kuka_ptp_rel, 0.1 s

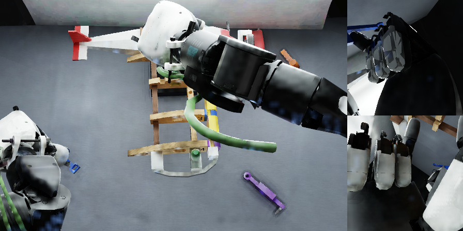R joints -8 -92 81 -44 -29 -51, 541 28 180, -3 3 -100, -76 -65 0, 52, tips 37 111 71, 40 35 79, 25 72 4, 40 72 -9, 54 69 -26. L joints 43 -59 50 -101 -77 100, 432 281 64, 56 -48 -67, 65 76 0, 14, tips 31 -89 67, 31 -50 67, 17 -69 6, 31 -69 -8, 46 -70 -20. Camera 169 52 745, 44 0 -90, 0 -100 0

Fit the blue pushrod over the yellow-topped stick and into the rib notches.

R: PTP_REL {A1 1.21, A2 -0.38, A3 3.83, A4 3.05, A5 -1.18, A6 2.39}
R: GRIP(93.0)
R: SET_thumb({thumb_x -0.8, thumb_y 5.3, thumb_z -0.1})
R: SET_index({index_x -0.9, index_y -5.3, index_z 0.8})
L: PTP_REL {A1 1.62, A2 2.12, A3 -0.03, A4 6.85, A5 5.48, A6 -4.33}
L: GRIP(0.0)
